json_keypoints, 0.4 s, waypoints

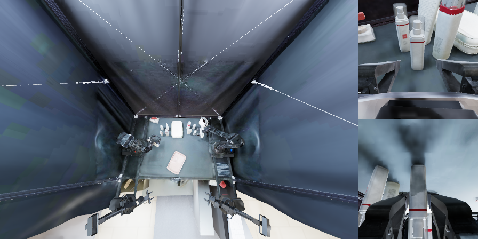R 182 -210 69, 8 63 -77, -99 12 -1, 28. L 117 239 77, 80 -45 -40, -49 -87 0, 53. Camera -226 8 1254, 44 -1 -90, 1 -100 2
{"right": {"points": [172.3, -285.2, 161.7, 206.0, -212.6, 69.2, 158.7, -207.1, 68.5]}, "left": {"points": [21.1, 292.5, 125.0, 99.1, 206.8, 76.9, 134.9, 270.7, 76.9]}}

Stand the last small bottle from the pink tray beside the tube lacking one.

{"right": {"points": [178.0, -284.0, 162.0, 197.6, -209.0, 69.8, 177.8, -206.4, 69.9]}, "left": {"points": [20.7, 292.1, 124.8, 98.6, 206.1, 76.9, 134.9, 271.0, 76.9]}}
